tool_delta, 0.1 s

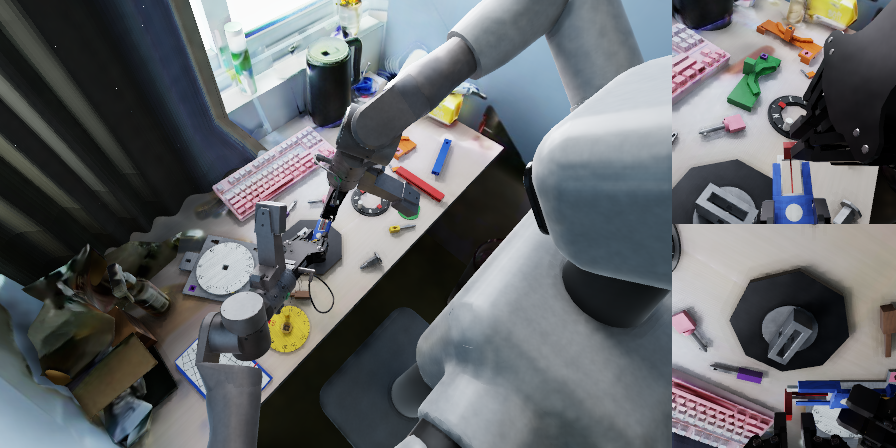R -18 598 393, -25 96 13, -27 6 -96, 10. L -38 621 347, 39 43 82, 92 -25 -30, 27. Camera 798, 0 85 52, 100 0 0

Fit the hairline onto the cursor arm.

R499499500500500500499 L494497501500500500473
